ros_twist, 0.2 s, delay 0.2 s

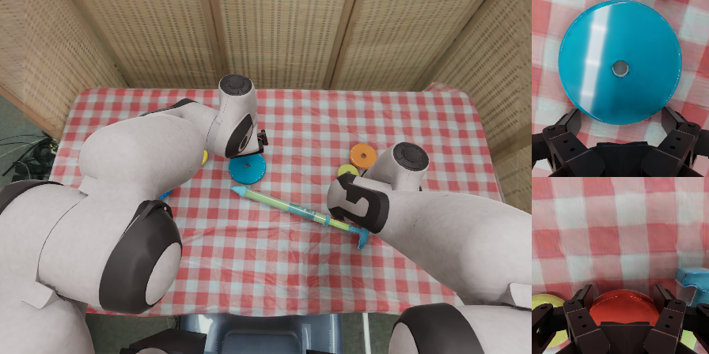R 521 -248 19, 0 0 -100, -100 1 0, 66. L 641 116 14, -1 0 -100, -35 94 1, 85. Camera 243 1 861, 36 4 -93, 14 -99 1

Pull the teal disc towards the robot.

right_twist: {linear: {x: 0.054, y: 0.138, z: -0.004}, angular: {x: -0.02, y: -0.01, z: -0.70}}
right_gripper: {position: 0.066}
left_twist: {linear: {x: 0.000, y: 0.000, z: 0.000}, angular: {x: 0.00, y: 0.00, z: 0.00}}
left_gripper: {position: 0.085}
